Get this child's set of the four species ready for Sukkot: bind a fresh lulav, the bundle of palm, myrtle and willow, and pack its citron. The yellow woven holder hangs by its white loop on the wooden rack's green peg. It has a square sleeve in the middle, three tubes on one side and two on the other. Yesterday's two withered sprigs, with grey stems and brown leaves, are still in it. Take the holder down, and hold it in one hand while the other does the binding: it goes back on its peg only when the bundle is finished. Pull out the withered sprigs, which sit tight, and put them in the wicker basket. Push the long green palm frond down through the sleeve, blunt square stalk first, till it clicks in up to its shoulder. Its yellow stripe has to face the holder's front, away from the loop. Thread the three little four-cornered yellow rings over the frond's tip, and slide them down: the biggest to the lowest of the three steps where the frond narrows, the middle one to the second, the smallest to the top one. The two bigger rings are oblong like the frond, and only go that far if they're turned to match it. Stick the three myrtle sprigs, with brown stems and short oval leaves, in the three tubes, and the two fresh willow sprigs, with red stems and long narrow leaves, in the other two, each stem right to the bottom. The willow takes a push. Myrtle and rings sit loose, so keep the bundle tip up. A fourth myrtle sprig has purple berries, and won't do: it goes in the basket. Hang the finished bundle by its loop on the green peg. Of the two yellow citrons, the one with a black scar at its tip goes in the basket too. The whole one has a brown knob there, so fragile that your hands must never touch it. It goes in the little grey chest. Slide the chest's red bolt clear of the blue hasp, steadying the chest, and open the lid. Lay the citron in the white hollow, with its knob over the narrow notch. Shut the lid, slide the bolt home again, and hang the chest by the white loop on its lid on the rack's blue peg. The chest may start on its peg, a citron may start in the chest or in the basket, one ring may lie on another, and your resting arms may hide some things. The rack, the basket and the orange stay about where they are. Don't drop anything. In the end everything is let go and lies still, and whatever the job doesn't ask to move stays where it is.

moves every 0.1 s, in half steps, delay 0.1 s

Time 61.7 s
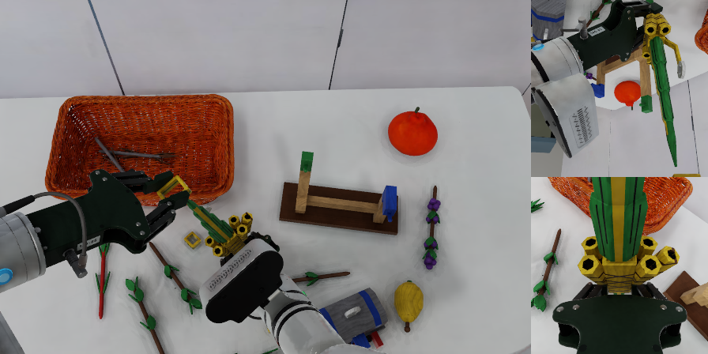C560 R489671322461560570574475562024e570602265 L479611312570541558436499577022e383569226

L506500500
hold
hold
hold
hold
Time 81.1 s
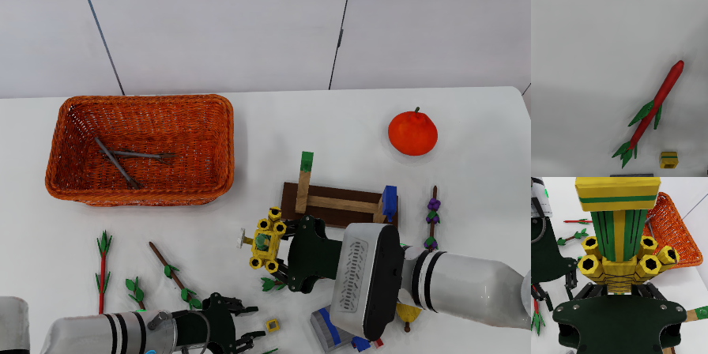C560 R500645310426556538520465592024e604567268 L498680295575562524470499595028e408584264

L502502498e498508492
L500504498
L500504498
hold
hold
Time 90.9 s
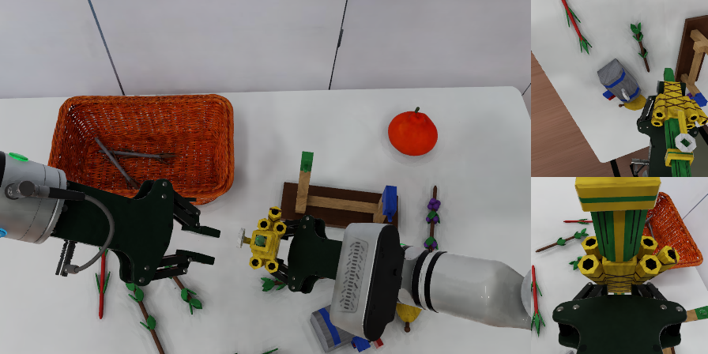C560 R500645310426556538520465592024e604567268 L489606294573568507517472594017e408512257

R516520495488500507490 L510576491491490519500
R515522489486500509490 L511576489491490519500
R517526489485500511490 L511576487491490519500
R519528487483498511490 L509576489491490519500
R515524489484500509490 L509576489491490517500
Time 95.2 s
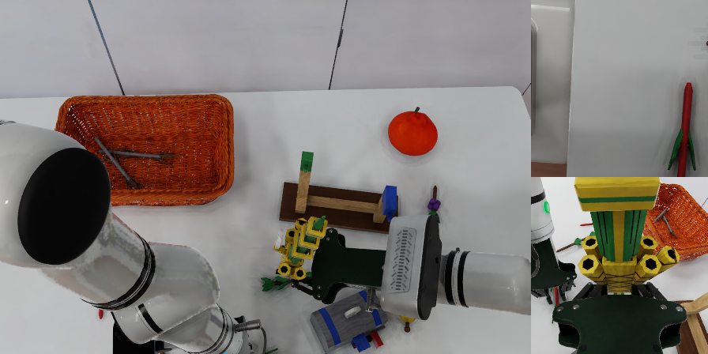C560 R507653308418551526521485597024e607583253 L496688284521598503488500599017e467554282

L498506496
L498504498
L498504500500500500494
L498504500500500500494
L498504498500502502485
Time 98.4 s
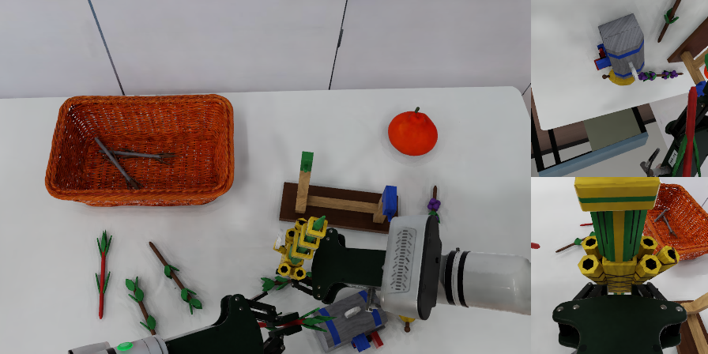C560 R507653308418551526521485597024e607583253 L510633284586536537475466590005e392586234

L520436497516500465496
L520432497518500463496
L520432497518500463496
L522432497518502465496e528532500
L519454511514502471496e529526526
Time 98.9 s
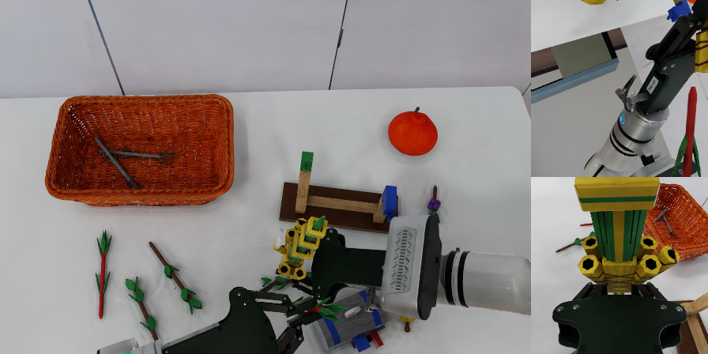C560 R507653308418551526521485597024e607583253 L515616284592498540463460583005e398596224

L515478523509502477496
L511492515505500488496
L507498510504500494496
L501508512e502496534
L501510512e498492540
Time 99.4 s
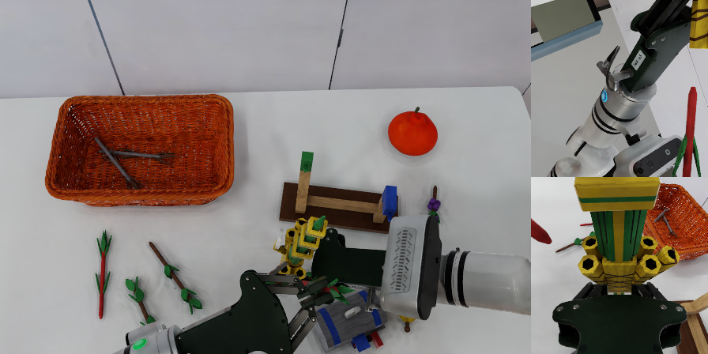C560 R507653308418551526521485597024e607583253 L517613288590484540457459581005e403600229

L501506510
L500508508
L502510508
L502508508e503496526
L502504504e501494526
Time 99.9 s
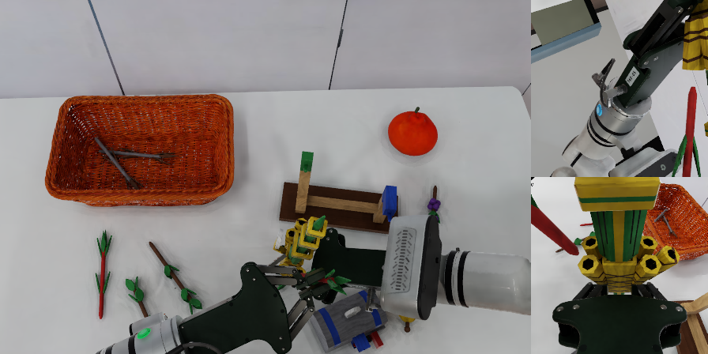C560 R507653308418551526521485597024e607583253 L517616291590484540457459581005e404600234

hold
hold
hold
hold
L498508502
L498514506
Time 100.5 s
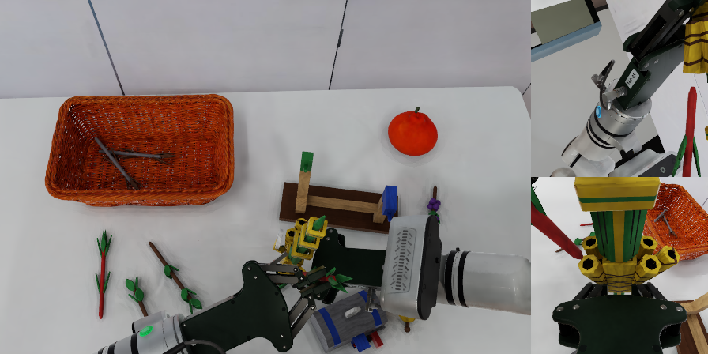C560 R507653308418551526521485597024e607583253 L517616291590484539457459581005e404599237

L500516506
L500512504
L500514504
L498516504
L498518506
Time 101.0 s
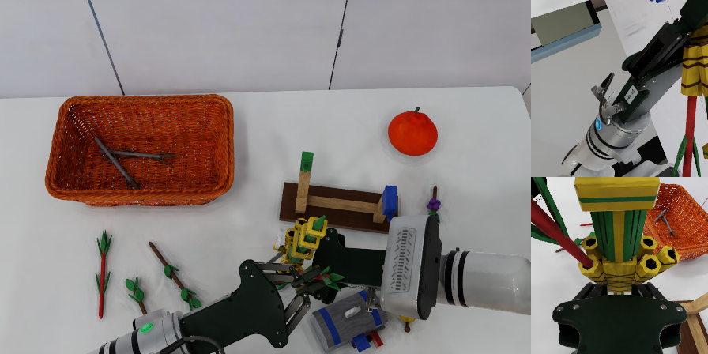C560 R506653308418551526521485597024e607583253 L516620293590484539457459581005e406600239

L498516506
L498516506
L498518506
L498518506
L500514504e511502515
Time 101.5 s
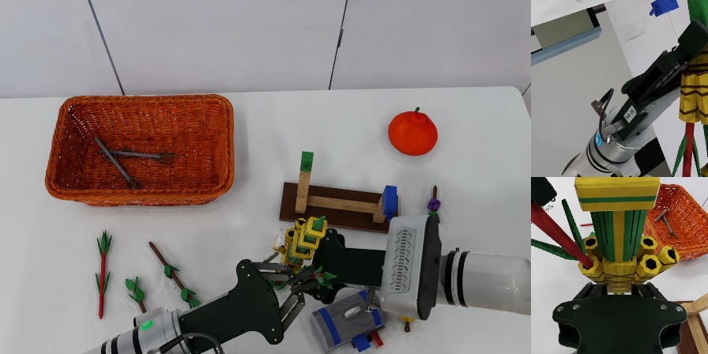C560 R506653308418551526521485597024e607583253 L515624294590484539458459581005e408601240

L500510502e509502514
L500510504
L498514506
L498518506
L498516504
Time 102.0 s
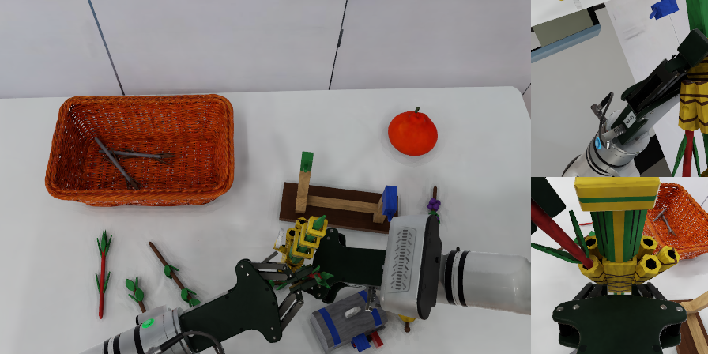C560 R507653308418551526521485596024e607583253 L515625295590482539457459581005e410602242

R498498496 L498514504
R498498496 L498514504
R498498496 L498514504
L498514504
L498514504
L498514504
L498514504
L498514504498498504514
L498514504498498504507
L498514504
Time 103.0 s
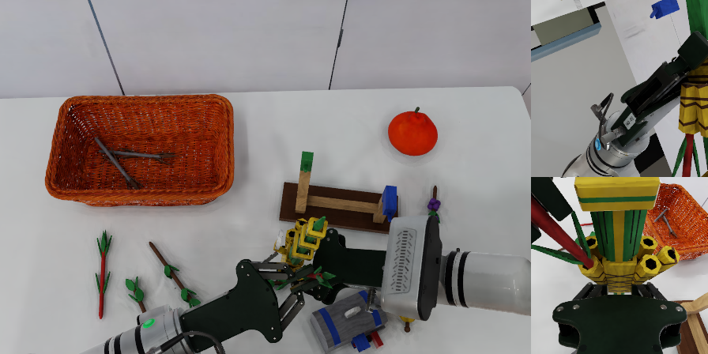C560 R506653308418551526521485597024e607583253 L515626295590482538457459581009e410602242

R504502506 L498512504
R504502506 L498512504
R502502506 L498510504
R502500504 L478508493500500500500
R502500504 L455506480
L437512475496500500500
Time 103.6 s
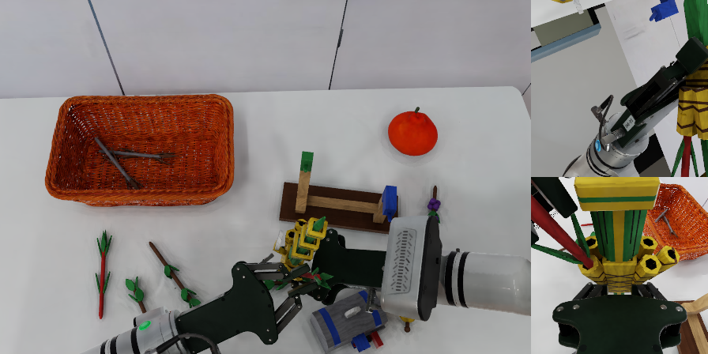C560 R506653308418551526521485597024e607583253 L514626295590482539457459581012e410602242

R502502502 L433508476496498498500
R502502502 L451506483
L456514498486492505506
L453520511474484507506
R485504513496502496490 L447528517468478510500
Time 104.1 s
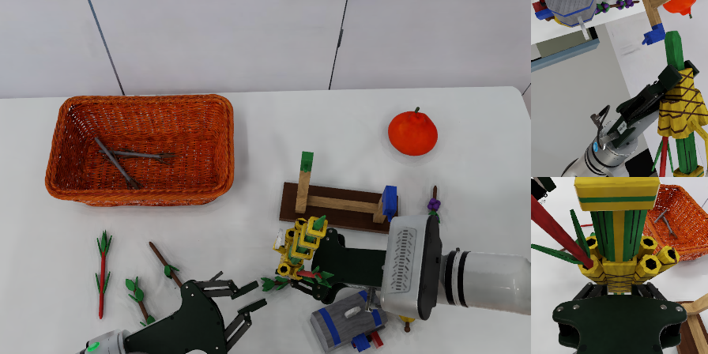C560 R506652308418551526521485597024e606583255 L499631292589488545454465582014e402598236

R467504526494502494490 L451528519468478510500
R448498539494502494490 L457522518472482508500
R438500541490502495490 L463520518474482507500
R446496533494500494490 L475512513482486505500
R446496535494500494490 L475512511482488505500
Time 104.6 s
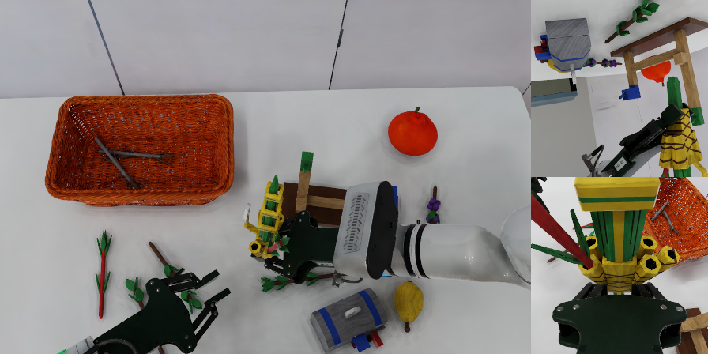C560 R497654315421557524524492597024e599578267 L488639297580509560442482580017e394591227

R442500537490502495490 L471514514478486505500
R448496535494502496490 L477510511482488505500
R453496525494500496490 L475514511478486507500
R459502522492500496490 L469516516474480507500
R471498516 L465520516470478508500
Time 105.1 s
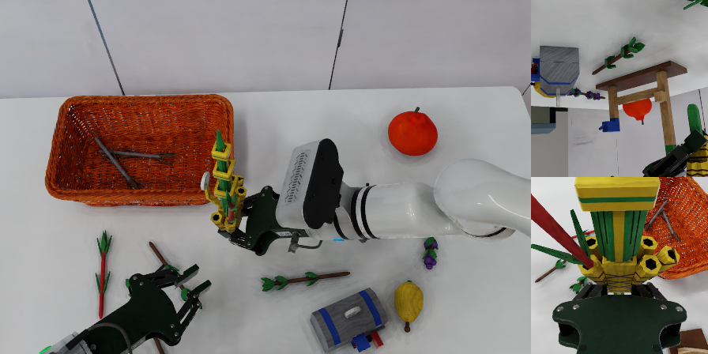C560 R487654322424562521526498597024e587573279 L482643300572524565435491575017e391587222

R486500499 L465522512468480508500
R498502494 L469520514468480508500
L471522512468480506500
L476522509468478504500
L475520511470478508500e569562474
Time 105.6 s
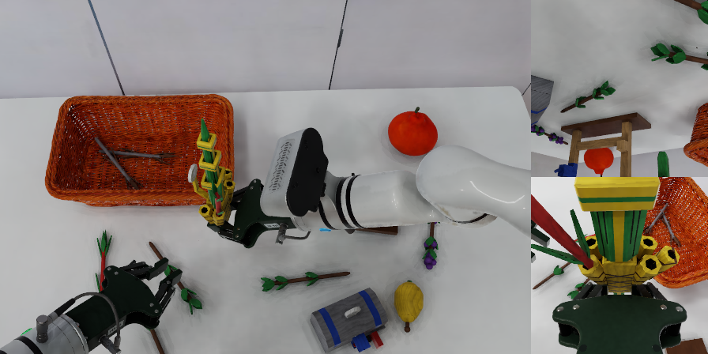C560 R484654324424562520525499597024e582573281 L472650304556548567422504562017e396591208

L477518513470480508500
L475516519472482510500
L475514521474482509500
L477512523474482509500
L475514523474482509500
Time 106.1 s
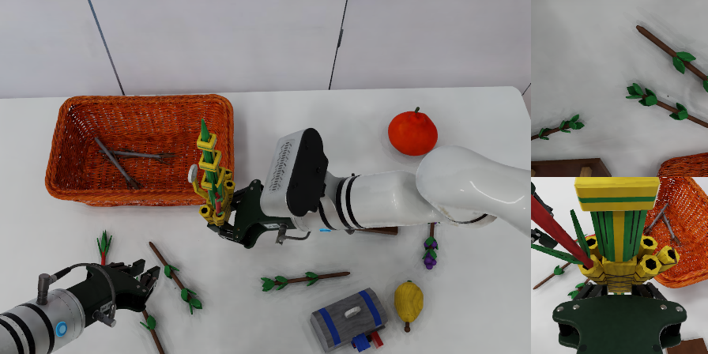C560 R484654324424562520525499597024e582573281 L462658307537573558410513541017e407603213

L475514523474482509500
L471516524472482510500
L471516526472484510500e501488600
L473516525472484510500
L469516526473482511500
